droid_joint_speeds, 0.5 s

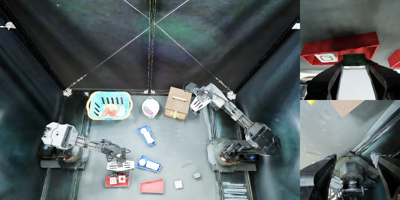R joints -49 -13 10 0 94 0, 208 -282 253, -2 -3 -100, 67 -75 1, 62. L joints -7 9 36 -38 45 -75, -145 150 44, -46 -5 -89, 7 -100 1, 37. Camera -222 7 1252, 43 -1 -90, 1 -100 2

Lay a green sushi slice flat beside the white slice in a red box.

[0.00, 0.00, 0.00, 0.00, 0.00, 0.00, 0.00, 0.00, 0.06, 0.03, -0.06, -0.08, 0.07, 0.52]
